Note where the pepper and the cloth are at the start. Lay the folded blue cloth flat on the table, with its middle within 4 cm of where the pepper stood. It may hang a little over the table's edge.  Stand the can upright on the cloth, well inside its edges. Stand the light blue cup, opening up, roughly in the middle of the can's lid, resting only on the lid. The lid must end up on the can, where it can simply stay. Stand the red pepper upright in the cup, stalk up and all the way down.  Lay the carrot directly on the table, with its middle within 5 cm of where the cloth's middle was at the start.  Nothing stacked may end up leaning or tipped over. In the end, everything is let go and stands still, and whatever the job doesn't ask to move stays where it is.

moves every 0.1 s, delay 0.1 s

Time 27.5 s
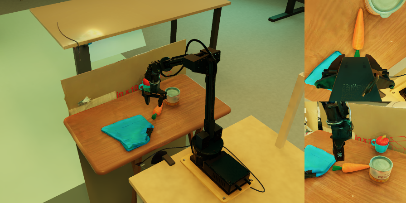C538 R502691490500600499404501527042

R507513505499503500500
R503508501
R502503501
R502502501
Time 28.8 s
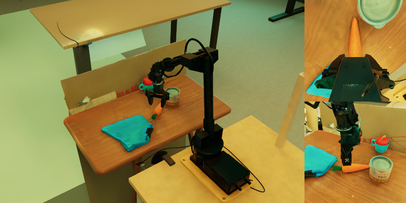C538 R503694492500600499405500531042

hold
R501507501
R502513502501499499500
R503521500
R501525500
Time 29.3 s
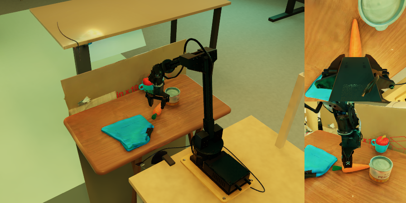C538 R503699493499600500405499531042

R501521499
R501516499
R500507500500500500473
R501503499500500499473
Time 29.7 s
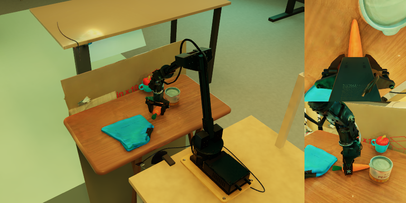C538 R503705493500600499405500531031

R501500500500500499486
R500500500500500500491
R500500500500500500492
R501500500500500499492
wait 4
R497481503503500502490
R495463507507500504490
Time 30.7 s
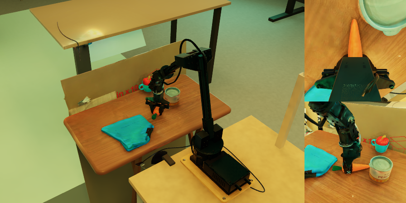C538 R503705493499600500405500531025

R487452501506499504490
R480447494503498503490
R460474488500498499490
R443503484497498496490
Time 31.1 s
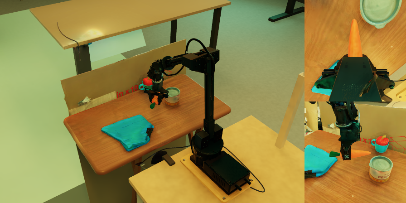C538 R498688493496600504407495535025

R434510479496495496490
R434508480498495497490
R434502481500496499490
R434501481500497499490
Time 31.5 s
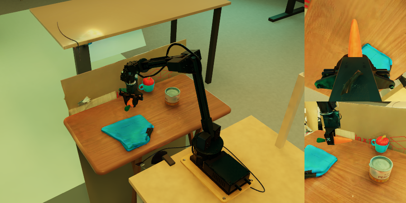C538 R472691487499600500406499533025

R436503481500497499490
R439506481500497499490
R455520485500497499490
R469531490
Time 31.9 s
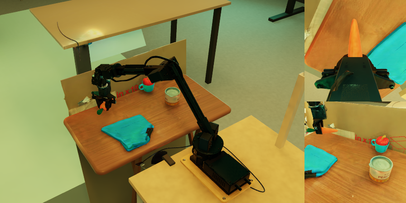C538 R449693481498600500405498531025

R487531493
R498527495
R500517497
R500513498
